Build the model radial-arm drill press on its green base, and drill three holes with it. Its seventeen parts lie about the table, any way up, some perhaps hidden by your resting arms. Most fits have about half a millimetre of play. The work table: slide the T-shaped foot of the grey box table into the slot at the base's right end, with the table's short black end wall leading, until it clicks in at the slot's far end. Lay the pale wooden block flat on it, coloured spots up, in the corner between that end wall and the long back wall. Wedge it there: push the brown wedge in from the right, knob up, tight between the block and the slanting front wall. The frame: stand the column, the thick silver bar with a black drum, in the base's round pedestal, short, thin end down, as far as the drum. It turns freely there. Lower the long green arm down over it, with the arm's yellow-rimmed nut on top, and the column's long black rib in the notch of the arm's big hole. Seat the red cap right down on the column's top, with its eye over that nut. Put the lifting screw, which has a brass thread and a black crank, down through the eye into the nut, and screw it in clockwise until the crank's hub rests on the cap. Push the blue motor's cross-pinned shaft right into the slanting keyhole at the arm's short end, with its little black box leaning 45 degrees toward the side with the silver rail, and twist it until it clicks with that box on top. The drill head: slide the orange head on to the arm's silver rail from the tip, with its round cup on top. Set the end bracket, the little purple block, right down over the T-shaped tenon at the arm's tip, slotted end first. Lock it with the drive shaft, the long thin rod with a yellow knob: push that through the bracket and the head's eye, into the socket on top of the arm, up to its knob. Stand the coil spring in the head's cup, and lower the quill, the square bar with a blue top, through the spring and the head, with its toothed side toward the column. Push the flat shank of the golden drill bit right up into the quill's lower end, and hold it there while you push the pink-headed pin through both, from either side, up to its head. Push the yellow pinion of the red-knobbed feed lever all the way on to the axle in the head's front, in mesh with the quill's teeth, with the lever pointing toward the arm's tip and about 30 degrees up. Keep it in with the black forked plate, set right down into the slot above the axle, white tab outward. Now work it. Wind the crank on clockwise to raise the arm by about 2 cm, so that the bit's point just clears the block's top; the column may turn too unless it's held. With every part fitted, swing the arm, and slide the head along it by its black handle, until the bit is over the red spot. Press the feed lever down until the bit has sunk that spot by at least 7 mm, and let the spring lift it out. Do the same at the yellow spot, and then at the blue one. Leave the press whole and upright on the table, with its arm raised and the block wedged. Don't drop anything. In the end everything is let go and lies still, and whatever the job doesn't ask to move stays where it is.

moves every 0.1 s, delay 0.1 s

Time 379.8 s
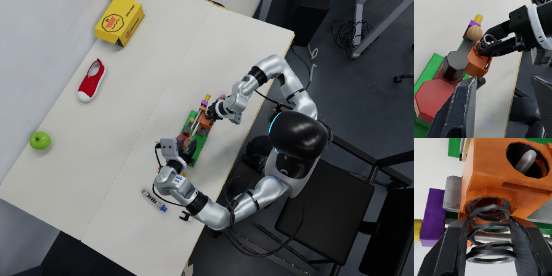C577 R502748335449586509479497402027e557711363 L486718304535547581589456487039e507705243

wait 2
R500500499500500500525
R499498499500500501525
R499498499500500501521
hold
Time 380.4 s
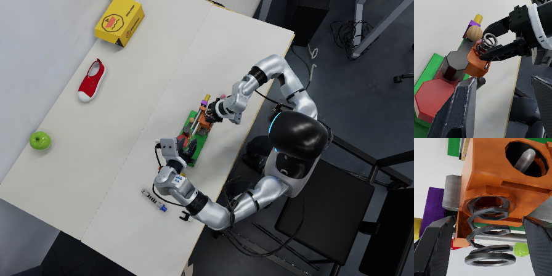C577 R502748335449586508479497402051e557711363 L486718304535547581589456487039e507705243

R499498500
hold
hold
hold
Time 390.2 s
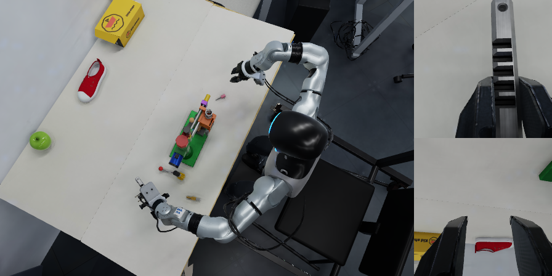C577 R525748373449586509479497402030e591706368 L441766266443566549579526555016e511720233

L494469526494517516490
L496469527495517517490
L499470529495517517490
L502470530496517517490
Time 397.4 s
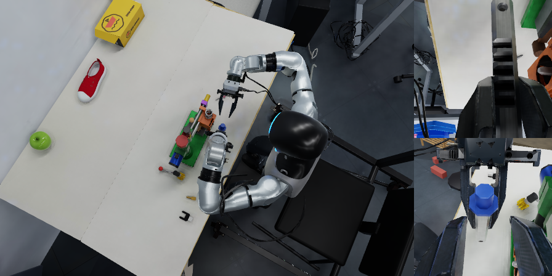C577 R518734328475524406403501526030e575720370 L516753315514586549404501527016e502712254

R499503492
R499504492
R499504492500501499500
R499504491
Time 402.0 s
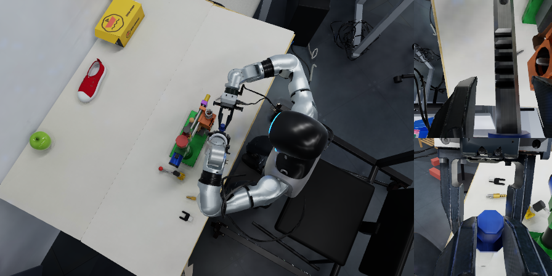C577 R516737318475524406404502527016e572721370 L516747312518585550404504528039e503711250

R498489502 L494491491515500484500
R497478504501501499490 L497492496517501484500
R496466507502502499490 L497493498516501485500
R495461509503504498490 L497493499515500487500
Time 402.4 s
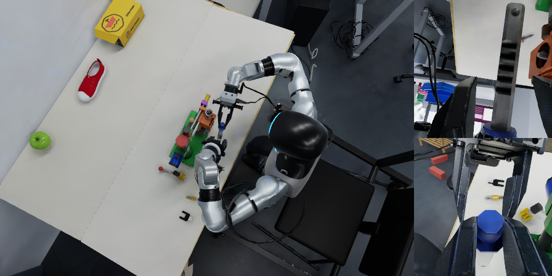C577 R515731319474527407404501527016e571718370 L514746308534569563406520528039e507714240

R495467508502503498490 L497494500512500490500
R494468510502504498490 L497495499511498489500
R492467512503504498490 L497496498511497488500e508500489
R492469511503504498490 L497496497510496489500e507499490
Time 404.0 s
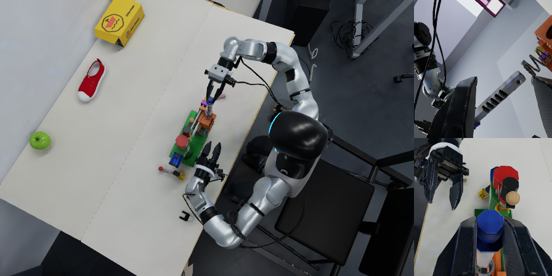C577 R505712334461546421410499544016e565703365 L510742305535504593432570523039e516722228

L496497495506490478500
L496497496505490478500
L497497496505490477500
L498498496504490477500
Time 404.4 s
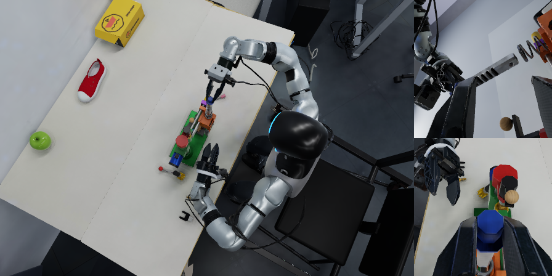C577 R505712334461546421410499544016e565703365 L509741304523490597449583521039e518723226

L497499495503490477500
L497499495502491477500
L497500495501491476500
L497500495500491475500
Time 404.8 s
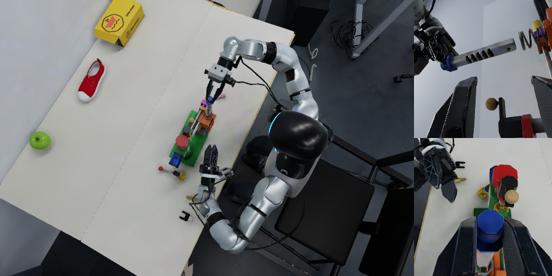C577 R505712334461546421410499544016e565703365 L507739303509482598469593520039e519722225

L498501495500491475500
L498501495500492475500
L499502495500493475500
L499502495499493474500
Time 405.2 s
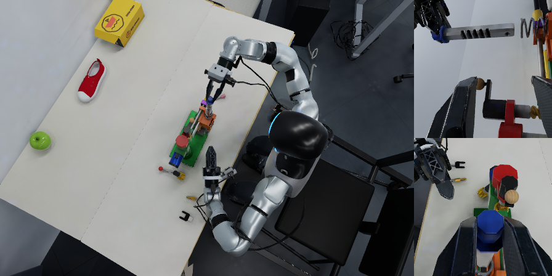C577 R505712334461546421410499544016e565703365 L505738301494481598492598519039e521720223

L499502495499494474500
L499503495498494473500
L499503495498495473500
L500504495498496473500
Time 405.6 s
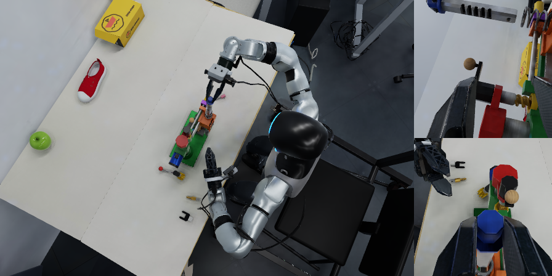C577 R505712334461546421410499544016e565703365 L503738300482485597518597518039e522716223

L500503495499496473500
L500504495499496473500
L500504494498497472500
L501504494498498472500
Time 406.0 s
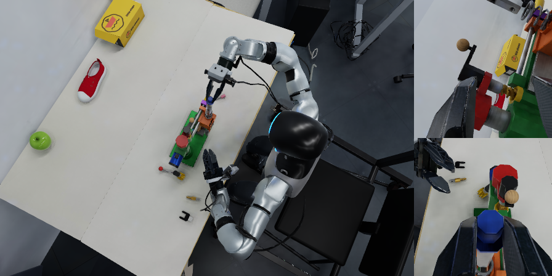C577 R505712334461546421410499544016e565703365 L501738298474492596543588519039e523712223

L501504494499498472500
L501503495500498472500
L500504495499499472500
L500503494499500472500
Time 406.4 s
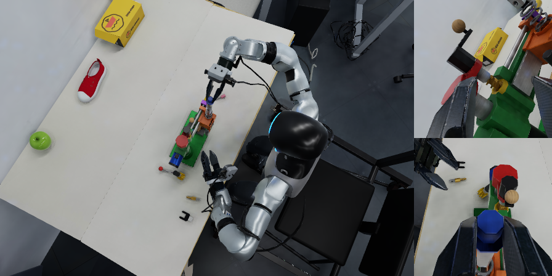C577 R505712334461546421410499544016e565703365 L500738297472501596567572519039e524708223

L499503494500500472500
L498503493501500473500
L498503493501500473500
L498502493501501473500
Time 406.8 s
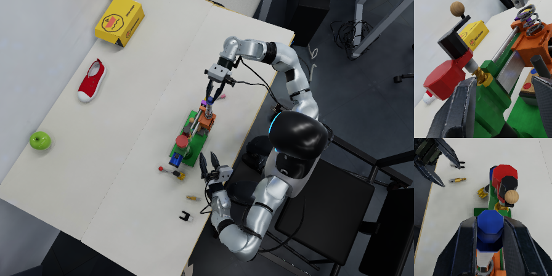C577 R505712334461546421410499544016e565703365 L499738296475508597585550518039e525705223

L498502493501501473500
L498502493502502474500
Re502495499 L497502493503502474500
Re502495499 L497501493503502474500
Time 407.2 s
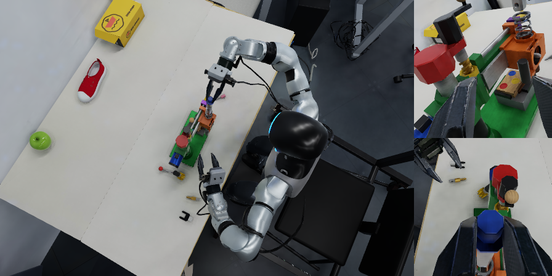C577 R505712334461547421410499544016e565702365 L499738295483512598596523514039e526704224

L496501493503502474500
L496502492504503475500
L497502493505504475500
L497501493506504476500
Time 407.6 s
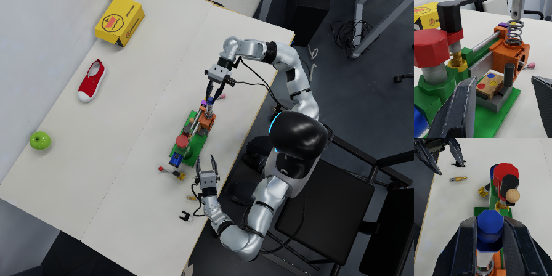C577 R505712334461547421410499544016e565702365 L497738293491510599599494510039e525704224

L497501494506505476500
L497501493507505476500
L496501493507505476500
L497501493508506477500
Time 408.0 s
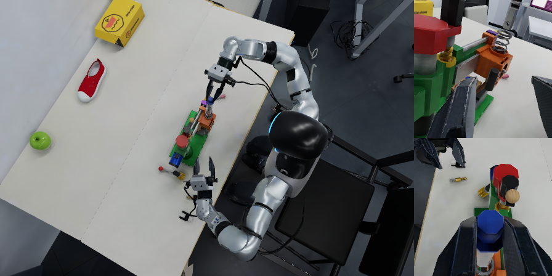C577 R505712334461547421410499544016e565701365 L496738291500503600595467501039e525708223

L497500494509506477500
L497500493510506478500
L495492494512506481500
L494481500510506493500
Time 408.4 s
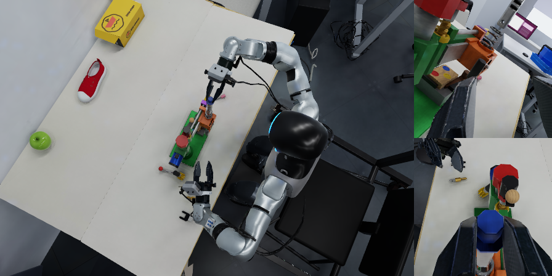C577 R505712334461547421410499544016e565701365 L495741289505490599581442491039e525715221

L498490501504504497500
hold
hold
hold
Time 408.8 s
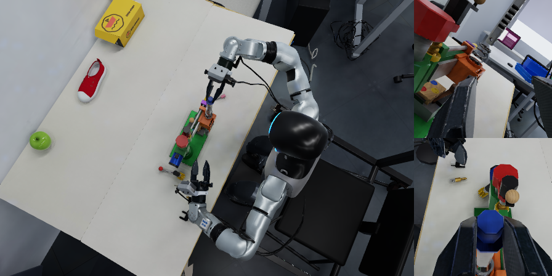C577 R505712334461547421410499544016e565701365 L494738289508487599580441486039e525718220

hold
R500501501
R500501502
R500503502
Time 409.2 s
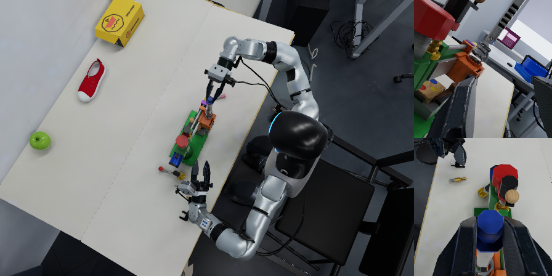C577 R505712334461546421410499544016e565702365 L495739289508487599579441486039e525718220

R500506501
R500506500
R501504499
R501502499
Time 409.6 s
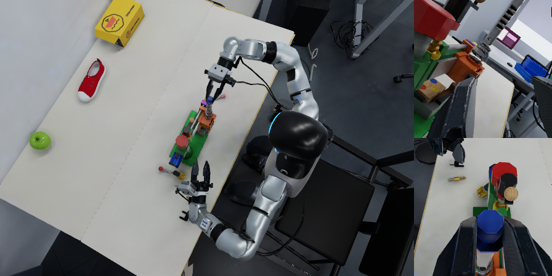C577 R505713334461546421410499544016e565702365 L495739289508487599579441486039e525718220

hold
hold
hold
hold
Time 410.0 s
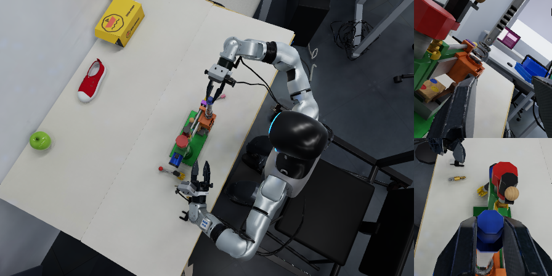C577 R505713334461547421410499544016e565702365 L495739289508487599579441486039e525718220

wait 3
R499500501501501500490
R499501501
R499503501
R499505501
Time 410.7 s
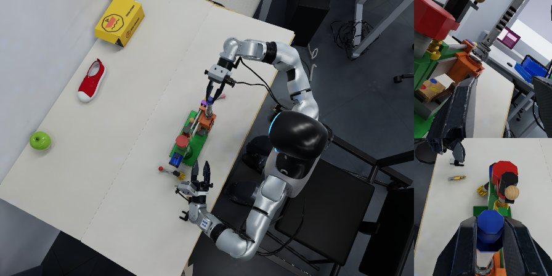C577 R505713334461547421410499544016e566702365 L495739289508487599579441486039e525718220

R499507501
R500508501
R500507500
R500507500
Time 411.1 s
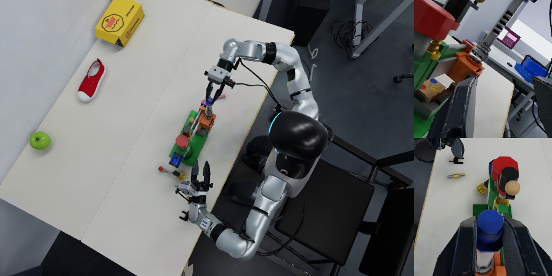C577 R505716334460547421411499545016e566703366 L495739289508487599579441486039e525718220

R500507499
R500506500
R500506500
R500507500
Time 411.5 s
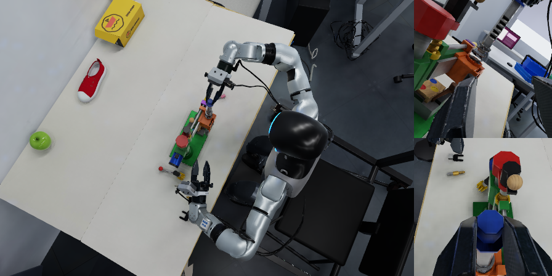C577 R505718334460547421410499545016e566704366 L495739289508487599579441486039e525718220

R500507500
R500507499
R500507499
R500506500
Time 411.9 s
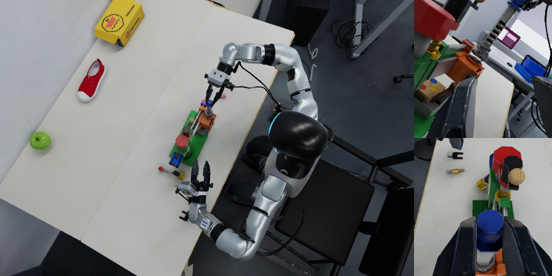C577 R505721334460547421411499545016e567706367 L495739289508487599579441486039e525718220

R500506500
R500507500
R500507500
R500507500
